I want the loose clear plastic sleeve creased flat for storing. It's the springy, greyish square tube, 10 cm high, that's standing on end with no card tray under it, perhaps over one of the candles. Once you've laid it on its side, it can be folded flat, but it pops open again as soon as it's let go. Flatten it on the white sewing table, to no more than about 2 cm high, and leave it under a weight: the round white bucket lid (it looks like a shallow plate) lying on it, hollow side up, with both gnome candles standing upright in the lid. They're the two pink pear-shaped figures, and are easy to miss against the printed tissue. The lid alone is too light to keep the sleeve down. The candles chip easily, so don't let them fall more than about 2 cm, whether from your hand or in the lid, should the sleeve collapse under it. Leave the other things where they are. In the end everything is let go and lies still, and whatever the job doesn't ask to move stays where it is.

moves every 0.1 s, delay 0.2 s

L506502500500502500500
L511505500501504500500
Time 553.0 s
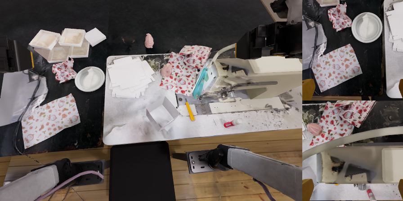C567 R574565313496589546600501507094 L417565299495589545600501508094

L524510500502508499500
L534511499504511499500
L541509497506512499500
L543509496506512498500
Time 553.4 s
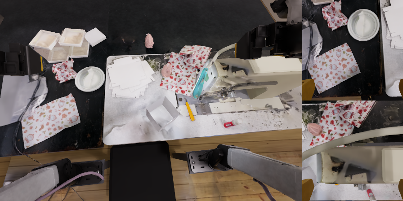C567 R574565313496589546600501507094 L421569299498590543600501502094

L540510496506511498500
L539511497505511498460
L539512497505512498460
L539512497505512498460
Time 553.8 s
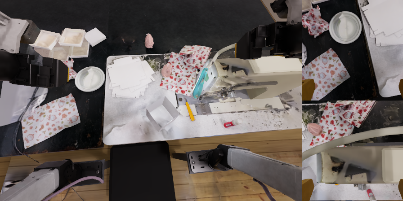C567 R574565313496589546600501507094 L435574299507588547599500487085

L539512496505511497469
L540512496505511497479
L539512496504511498494
L539512497504511498500
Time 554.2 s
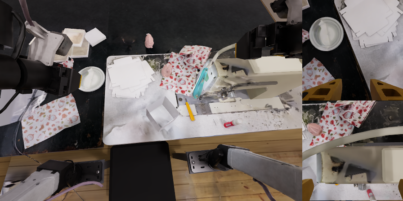C567 R574565313496589546600501507094 L448580298516586548596498471028

L538513497504511498500
L538513497504511498500
L538513496504511498500
L538513497504512498500
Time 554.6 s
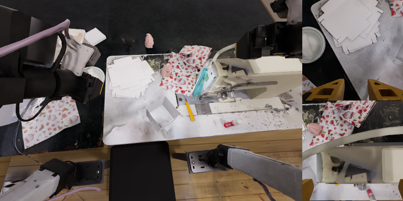C567 R574565313496589546600501507094 L462586298525584548590497457025

L538515498503512498500
L538517498503512498500
L540519497502512499500
L539519496502512499500
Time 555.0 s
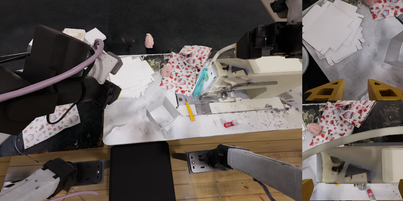C567 R574565313496589546600501507094 L475591297534581548583498444025

L540518497502513499500
L538518497502512499500
L536517497502512499500
L525512496502509500500
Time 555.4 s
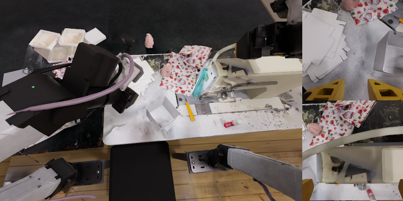C567 R574565313496589546600501507094 L488597297542579545575498433025

L521510496502509500500
L521507497502509499500
L521508497502509499500
L518508496501508500500
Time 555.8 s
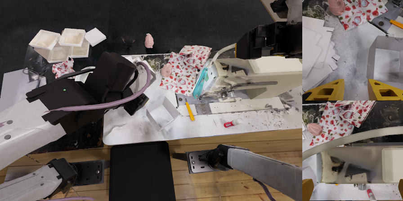C567 R574565313496589546600501507094 L496601297546578543569499428025

L516506495501508499500
L514503495501507499500
L513503495500507499500
L514503495500507499500
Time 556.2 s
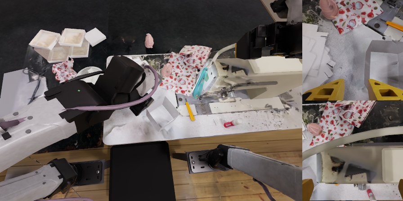C567 R574565313496589546600501507094 L501604297548577542566500425025

L515503496501507499500
L516501496501507498500
L513500496501506498500
L509499496501505498500
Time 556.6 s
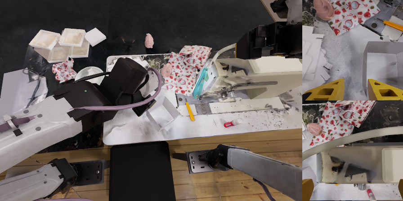C567 R574565313496589546600501507094 L503606297549577540563500423025

L508498496501504498500
L507498495500504499500
L507499495500504499500
L506498496500504499500
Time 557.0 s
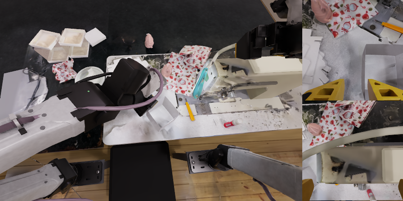C567 R574565313496589546600501507094 L504606297550577540562500422025

L505499497500503499500
L504499498
L503499499
hold
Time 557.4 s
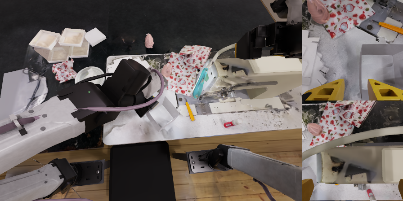C567 R574565313496589546600501507094 L505606296551577539560500420025

hold
hold
L503504501
L505510502
L506520503
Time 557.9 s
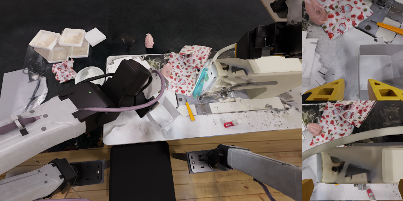C567 R574565313496589546600501507094 L506606296552576538560500420025

L505527502
L503527501498499502500
L501523500498499502500
L499518501
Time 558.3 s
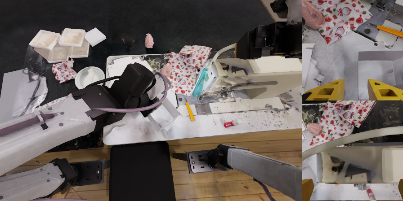C567 R574565313496589546600501507094 L509610297554575539558500419025

L499516501
L499515500
L498513500
L498512500
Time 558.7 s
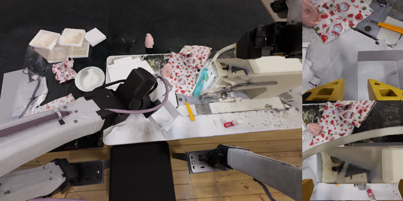C567 R574565313496589546600501507094 L511615298554575538558500419025

L498512500
L498512500
L497510499499498502500
L496507499499498501500
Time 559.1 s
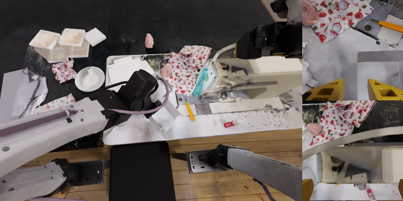C567 R574565313496589546600501507094 L511618298554575538558500418025

L496505500
L496505500499497501500
L496504500499497501500
L496504500499497501500
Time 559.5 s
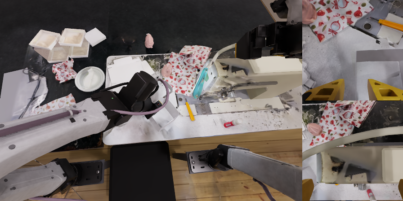C567 R574565313496589546600501507094 L511619298554575538558500418025

L496504501
L497502501
L498501501
hold
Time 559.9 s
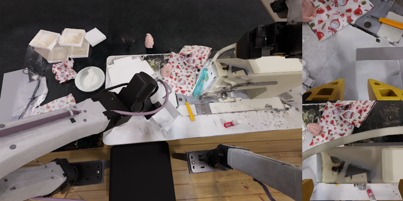C567 R574565313496589546600501507094 L511620298553576537558499419025

hold
hold
hold
L500500500500500500475
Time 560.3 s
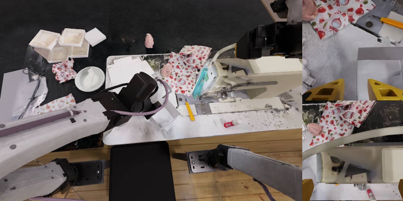C567 R574565313496589546600501507094 L511620298553576538559499419025

L500500500500501500475
L500501500500501500492
hold
hold
